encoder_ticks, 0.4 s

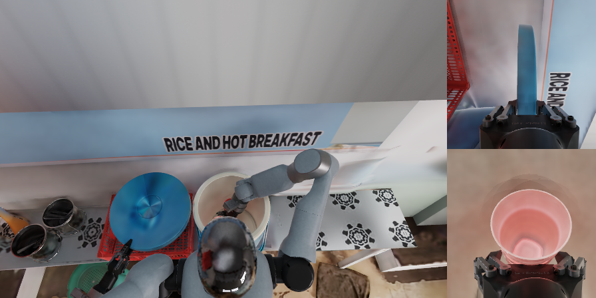R joints -127 -73 66 117 64 -1 -31, 237 7 150, -33 39 -86, 82 57 -6, 91. L joints 27 59 98 -127 -123 16 87, 145 354 400, 90 -44 0, 0 0 100, 32. Camera -120 9 1395, 56 -2 -83, -5 -100 -1
600,1222,2798,3376,2780,2036,1697,91,2358,2724,3165,607,654,2232,3034,32

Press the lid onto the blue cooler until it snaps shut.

649,1274,2808,3379,2779,2037,1629,92,2358,2724,3165,607,654,2232,3034,16
